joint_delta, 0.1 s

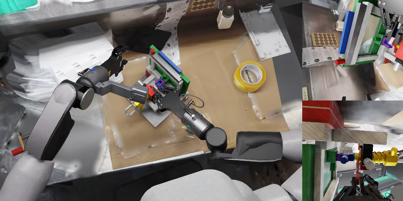R joints 15 55 -62 -126 -136 -5 41, 420 -72 160, 89 38 -24, -41 91 -5, 6. L joints -52 37 58 -96 23 3 -46, 543 -4 219, 53 -61 -58, -46 37 -81, 44. Camera 108 61 1099, 29 -10 -95, -34 -94 0

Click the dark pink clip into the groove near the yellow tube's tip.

R515505485501507507505494 L500500500500500500500499
